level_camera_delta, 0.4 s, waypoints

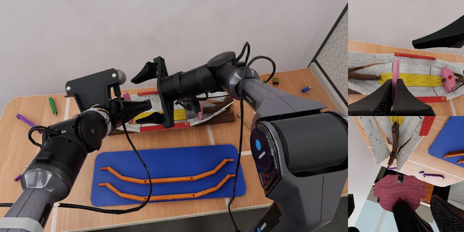R -83 465 361, -85 52 4, 15 32 -94, 97. L -120 462 343, 13 65 75, 95 -29 8, 4. Camera 646, 0 83 56, 100 0 0

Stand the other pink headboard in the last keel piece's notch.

R577512487531489468501 L495509509497500505496
